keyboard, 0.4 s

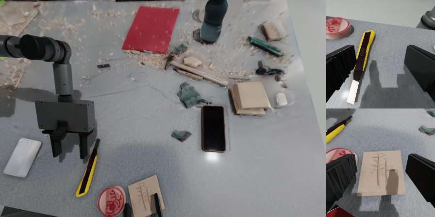R -89 493 -80, -22 64 73, 96 0 29, 72. L -320 486 62, -11 60 -79, -99 -9 7, 72. Camera 561, -7 92 38, 100 7 0

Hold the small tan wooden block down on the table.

L> d15 f2 s12 k2 e1 l5
